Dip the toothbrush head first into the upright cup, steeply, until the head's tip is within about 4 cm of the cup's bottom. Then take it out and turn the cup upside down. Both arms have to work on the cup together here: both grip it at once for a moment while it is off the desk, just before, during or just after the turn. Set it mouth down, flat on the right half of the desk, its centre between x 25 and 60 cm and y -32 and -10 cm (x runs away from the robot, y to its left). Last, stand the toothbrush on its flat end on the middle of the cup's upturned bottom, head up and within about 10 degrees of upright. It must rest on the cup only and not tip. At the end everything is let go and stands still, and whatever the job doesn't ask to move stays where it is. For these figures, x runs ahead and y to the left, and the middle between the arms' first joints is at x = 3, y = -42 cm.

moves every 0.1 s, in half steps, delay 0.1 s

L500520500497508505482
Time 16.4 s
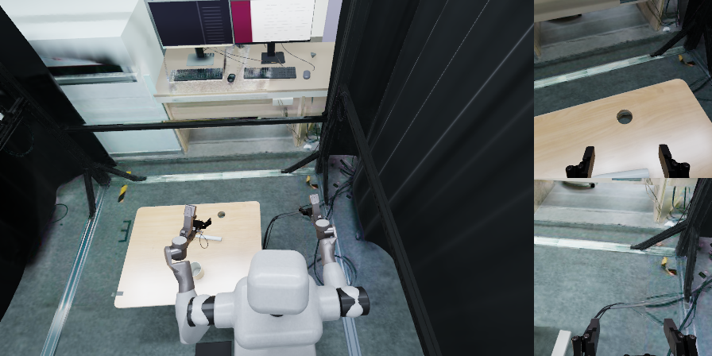C555 R557837432482557580598503520070e577796300 L419803397516558580598500480071e427793271

L500540500492516510482
L497550497486522517488
L497544497483526521500
L498540500483530523500
L496540501485530523500
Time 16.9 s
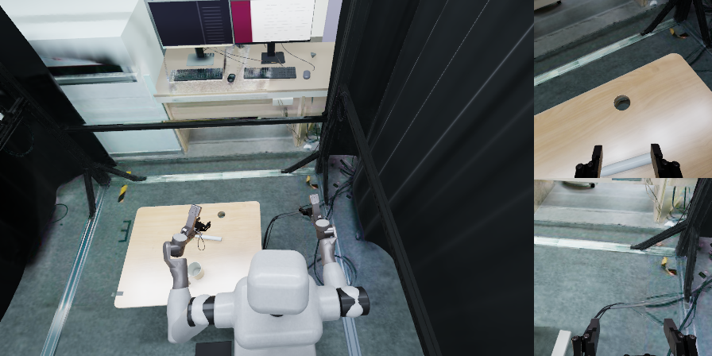C555 R557837432482557580598503520070e577796300 L419812397522567571593509463053e417789272

L496542501485528523500
L496544499483528523500
L498544502483530523500
L496544501483530523500
L496544501485530521500
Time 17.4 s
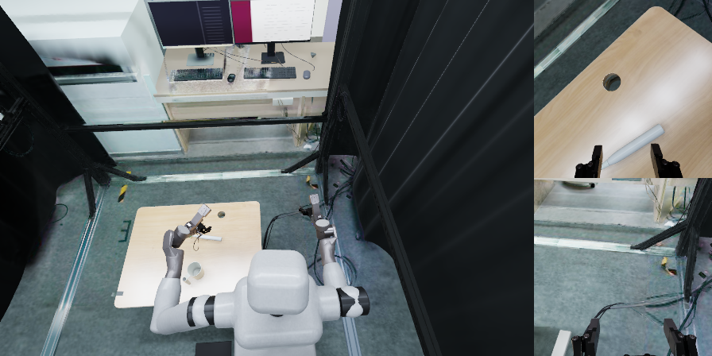C555 R557837432482557580598503520070e577796300 L419823397524581554577519439053e404780279

L494544501485528521500
L494546501483528523500
L496544501483530523500
L495542503485530521500
L495542503485528521500
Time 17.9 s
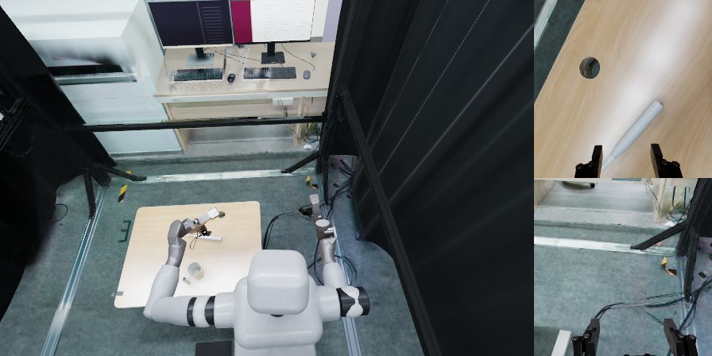C555 R557837432482557580598503520070e577796300 L418836396518592535551521417053e399773292

L496542501483528521500e491472551
L502540502483528521500e495472554
L492538500485528523500
L495538503485530521500
L502538502483530521500
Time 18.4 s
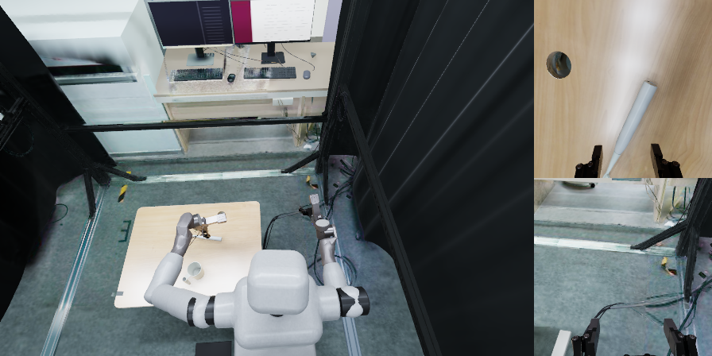C555 R557837432482557580598503520070e577796300 L417847396507598518524516404053e399769304

L502536502483528521500e515484554
L502532502486528519500e513480552
L495526503488526520500
L498518502491518514500
L502516502494512509500
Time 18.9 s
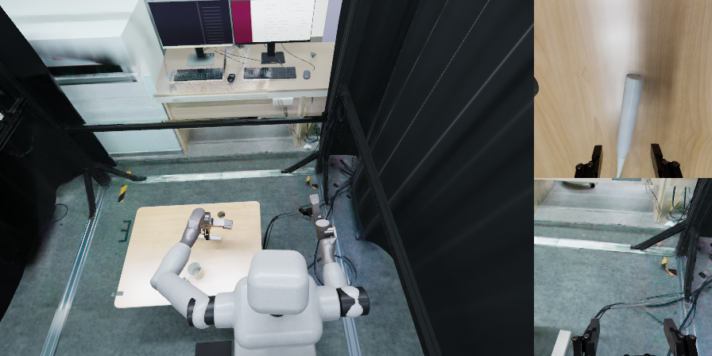C555 R557837432482557580598503520070e577796300 L417854396493600506500506400053e403766314

L500514502494508507500e505486524
L502514500495508505500e503482523
L497510503496508507500
L498512502496508507500
L502512500497508505500
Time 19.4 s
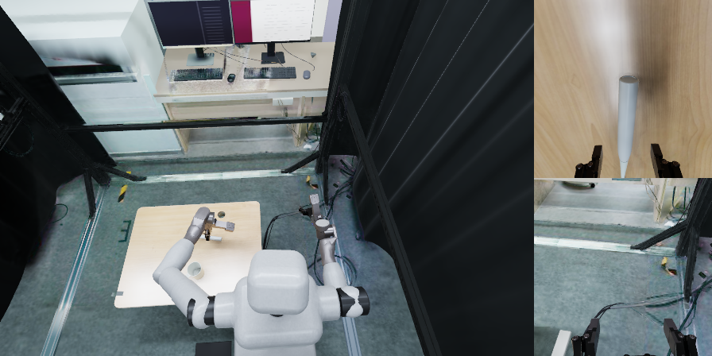C555 R557837432482557580598503520070e577796300 L417858396488599503493502400053e405764319

L500510500497506503500
L500504500e501486513
Le498486510
L493496503
L495498503
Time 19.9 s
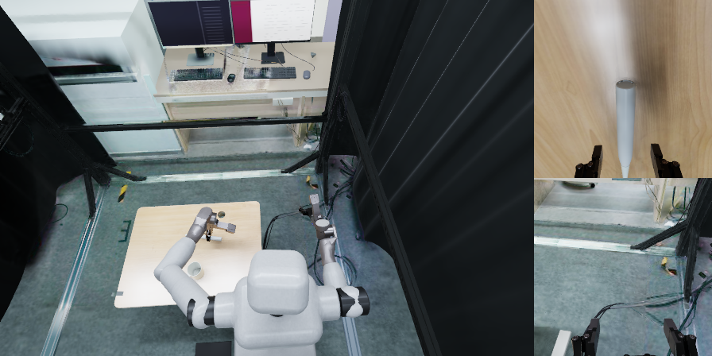C555 R557837432482557580598503520070e577796300 L418859396487599502491501400053e406764320

hold
hold
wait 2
L494518501
L486536499500504500500
L489552496
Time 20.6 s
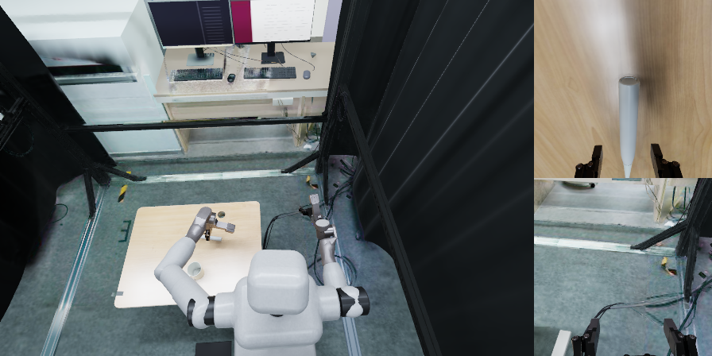C555 R557837432482557580598503520070e577796300 L416862397486599503490502401053e407764321

L491558494
L499550494
L499542494
L501524496498502500460
L501510496498500500460
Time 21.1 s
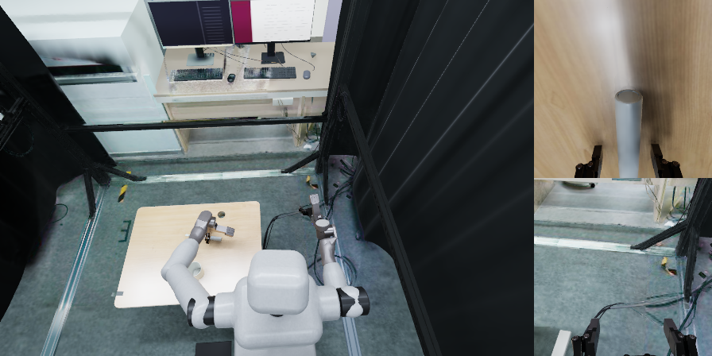C555 R557837432482557580598503520070e577796300 L414872396486599502489501401047e411767322

L502504498500500500460
L504502499500500500478
L504502499500500500478
L504502499500500500478
L508468493501500496490
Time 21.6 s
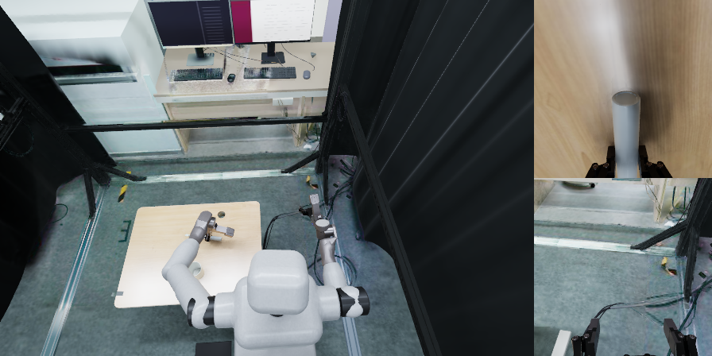C555 R557837432482557580598503520070e577796300 L414872396486599502489501401023e409766321

L512436490500498492490
L511408488502494480490e433452467
L515396489504490470490e429446458
L506396481506490471490
L509404477507490469490
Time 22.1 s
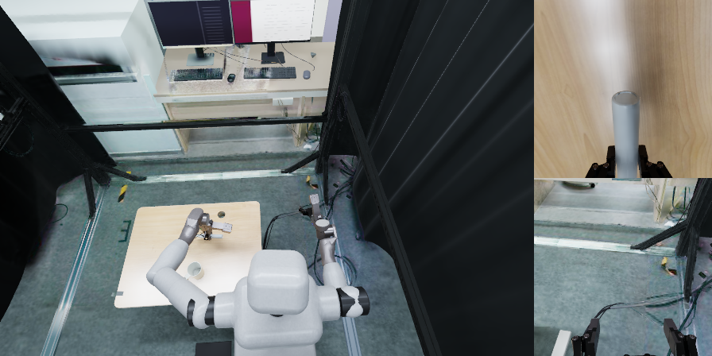C555 R557837432482557580598503520070e577796300 L419855392503600502494503400023e399760315

L511416468505490468490
L507424465504492470490
L508434463503492474490
L506438464503492474490e466454450
L506442460503492474490e468450448
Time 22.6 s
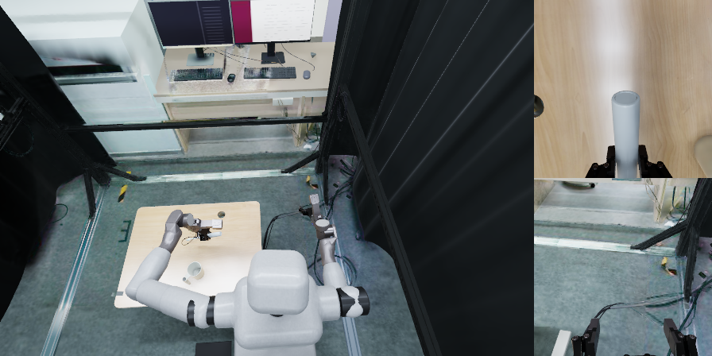C555 R557837432482557580598503520070e577796300 L424835384531595507504507400023e388751301

L499444459503490476490
L504446454503490474490
L502448451504492472490
L499450447502492470490
L497454446502490470490
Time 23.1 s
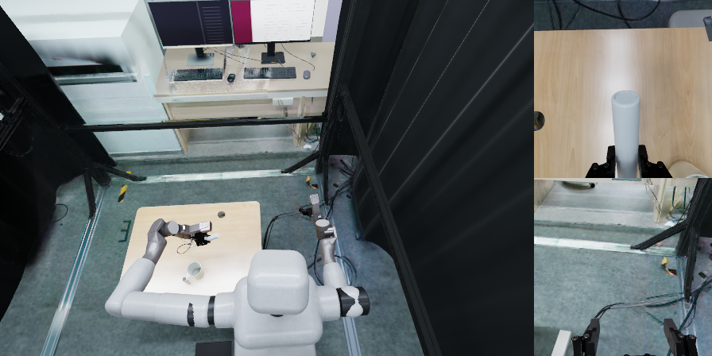C555 R557837432482557580598503520070e577796300 L427819372556581514514507401023e382738286

L492458443502488470490
L490460441503488468490
L482470441501488465490
L481478445501490467490
L481494463498494481490
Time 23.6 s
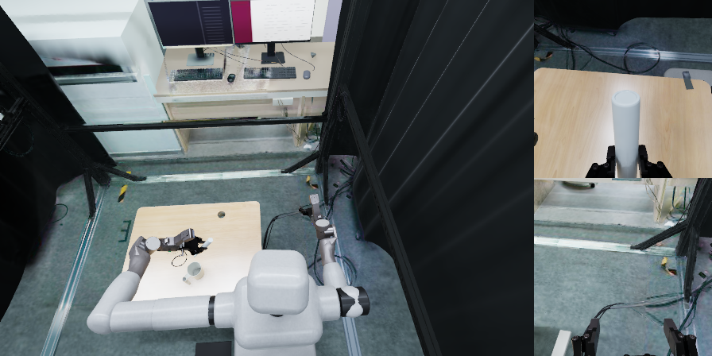C555 R557837432482557580598503520070e577796300 L426808360577559523526505403023e380726276

L480496471499494484490
L481490475503492478490
L476498470500492482490
L482502480498496489490
L484504486500496492490
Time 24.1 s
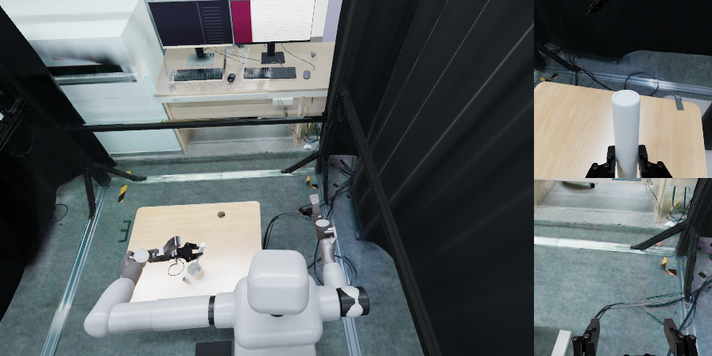C555 R557837432482557580598503520070e577796300 L422807354584547527530501405023e380724275

L486502491500496490490
L486508489500496490490
L488506491500496492490
L488506489500498492490
L488504489500498490490
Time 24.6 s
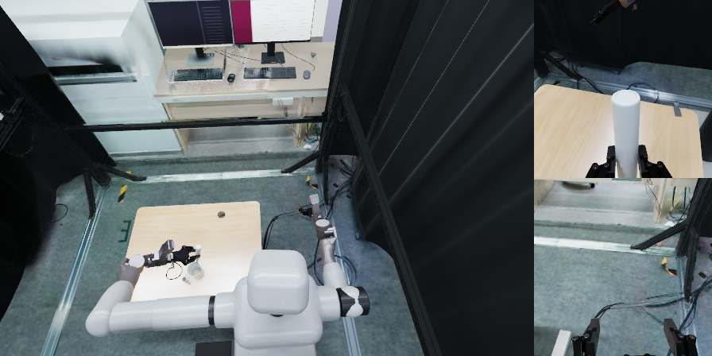C555 R557837432482557580598503520070e577796300 L419807352587539530533499406023e380726275

L490506492500498492490
L493506494
hold
hold
hold
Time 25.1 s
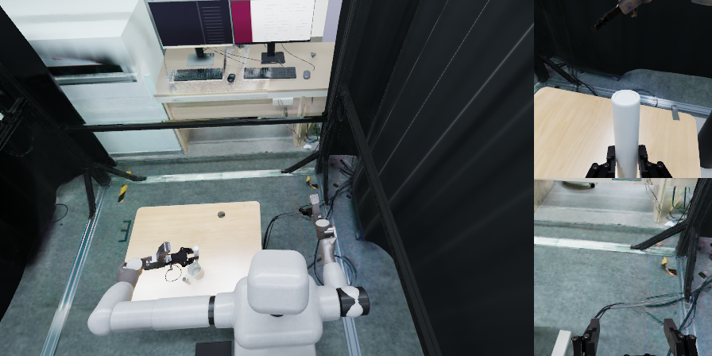C555 R557837432482557580598503520070e577796300 L418808351588536531534498406023e380729277

hold
L494522499
L491544496
L489562494
L485568493
L485570493
L485570493
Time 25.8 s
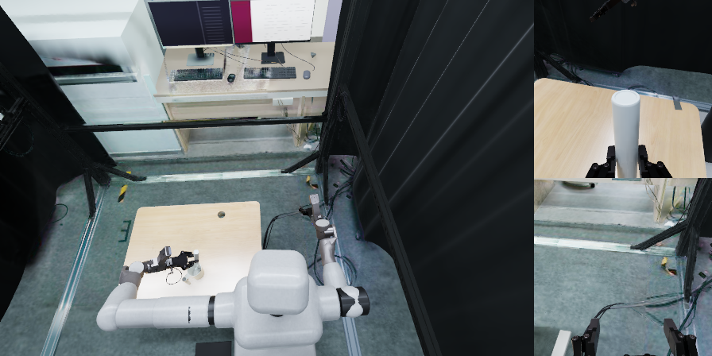C555 R557837432482557580598503520070e577796300 L415822350588535531534498406023e381738280

L487560495
L489550496
L492526498
L496508499
L505466505
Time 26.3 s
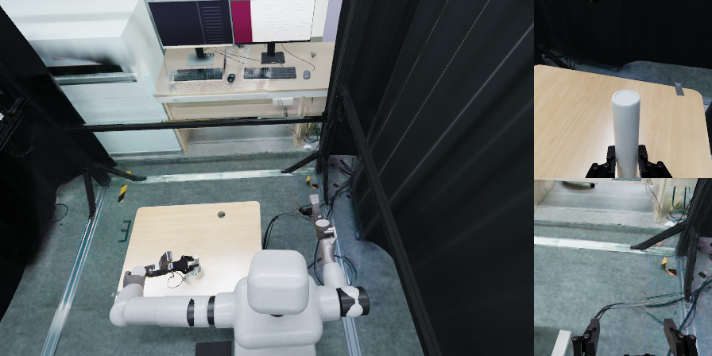C555 R557837432482557580598503520070e577796300 L413831349588536531534498406023e383745282

L513434507
L516408510
L520398510
L526406512505504505490
L531418509506508511490
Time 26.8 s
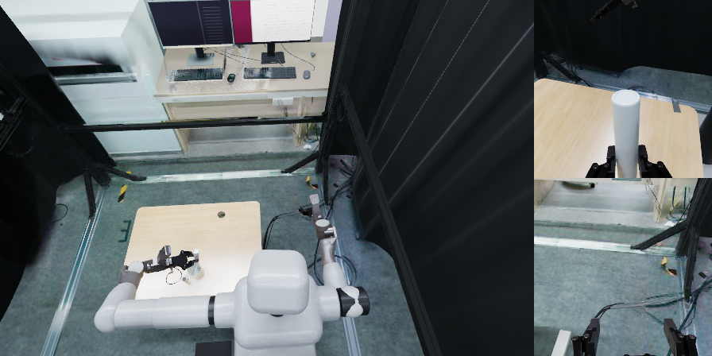C555 R557837432482557580598503520070e577796300 L417812350588537531534498406023e380732278

L538450506508516518490
L540476502511524525490
L544494505513526527490
L539498510515524528490
L536504512513524525490
